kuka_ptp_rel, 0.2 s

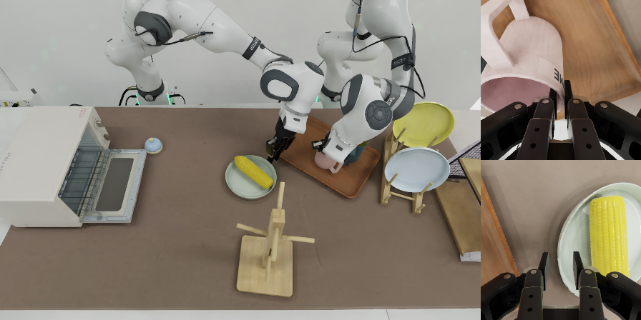R joints 36 35 25 -88 -38 109 37, 436 95 58, 25 -26 -94, 58 -74 35, 30. L joints -13 5 -7 -121 -12 104 -21, 420 264 92, -42 -10 -90, 19 -98 2, 10. Camera 1049 -55 881, -59 3 -81, 2 100 2

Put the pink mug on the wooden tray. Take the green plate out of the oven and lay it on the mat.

R: PTP_REL {A1 0.38, A2 -1.92, A3 0.02, A4 0.53, A5 1.09, A6 -3.75, A7 0.34}
R: GRIP(0.0)
L: GRIP(0.0)
